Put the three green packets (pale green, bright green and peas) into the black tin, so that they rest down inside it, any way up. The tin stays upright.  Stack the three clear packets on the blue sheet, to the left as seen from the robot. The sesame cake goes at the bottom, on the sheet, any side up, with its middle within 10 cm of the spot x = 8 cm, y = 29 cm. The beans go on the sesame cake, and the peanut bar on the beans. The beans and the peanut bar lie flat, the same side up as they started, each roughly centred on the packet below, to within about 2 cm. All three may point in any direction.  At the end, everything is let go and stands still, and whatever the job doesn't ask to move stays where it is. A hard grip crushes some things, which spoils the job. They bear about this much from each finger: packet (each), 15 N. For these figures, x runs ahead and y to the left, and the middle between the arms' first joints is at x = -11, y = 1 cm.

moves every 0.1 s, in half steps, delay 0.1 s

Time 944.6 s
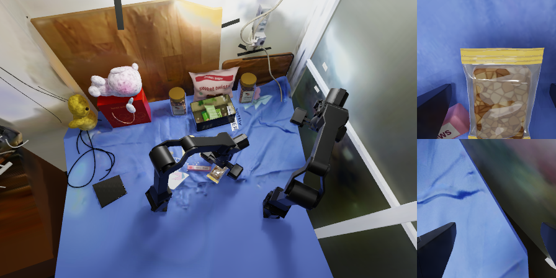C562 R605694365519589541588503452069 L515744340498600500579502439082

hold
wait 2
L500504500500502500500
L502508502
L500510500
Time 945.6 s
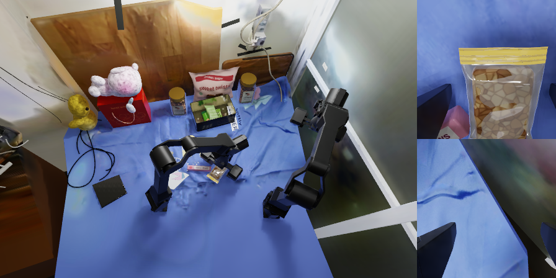C562 R605694365519589541588503452069 L515745340498600500579502439082

L500500500
L500500500
L498498500
hold
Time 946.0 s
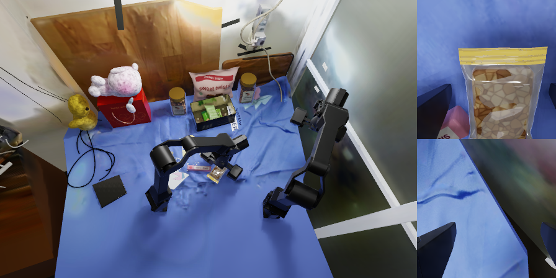C562 R605694365519589541588503452069 L515745340498600500579502438082

L500500500500500500468
L500502500500500500468
L500500500500500500482
hold
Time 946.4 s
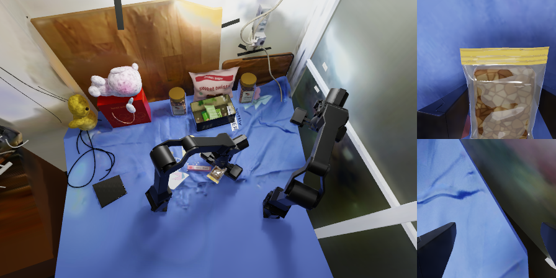C562 R605694365519589541588503452069 L515745340498600500579502438051

hold
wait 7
L500486500
L500472500
L502452500500496498500
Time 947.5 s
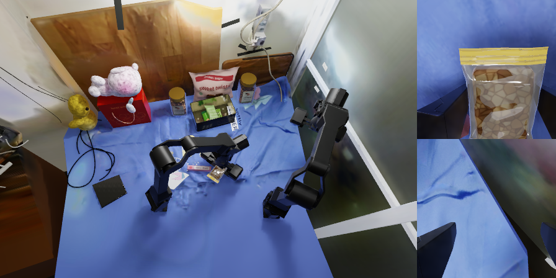C562 R605694365519589541588503452069 L515744340498600500579502438051

L500440500500490500500
L500460500500492500500
L500486500
hold
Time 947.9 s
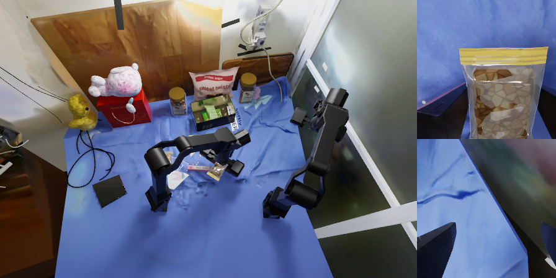C562 R605694365519589541588503452069 L515735340497600500582502442051

hold
hold
L495500506
L480498518500494500500
L457496534500486500500
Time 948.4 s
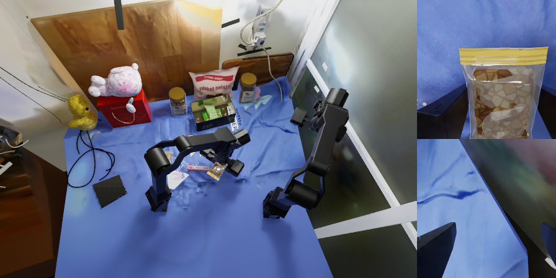C562 R605694365519589541588503452069 L514735341498600500582502442051

L433494546500480500500
L415492552500474500500
L401492551500470500500
L387494546500468500500
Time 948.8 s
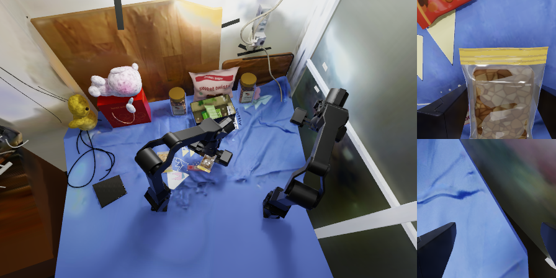C562 R605694365519589541588503452069 L500734350498600500590502456051

L380494535500466500500
L377496525500464500500
L378498511500466500500
L386500499500466500500
